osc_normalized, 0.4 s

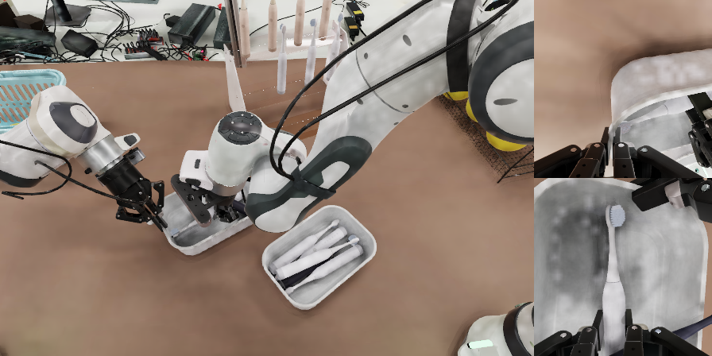R 335 52 35, 14 25 -96, 76 59 27, 23. L 282 167 64, -44 -52 -73, 52 -81 27, 8. Camera -111 -69 769, 59 -1 -80, -2 -100 0

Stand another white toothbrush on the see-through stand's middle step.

[0.000, 0.000, 0.000, 0.005, 0.006, -0.005, 0.14, 0.000, -0.004, -0.001, 0.000, 0.000, 0.000, 1.00]
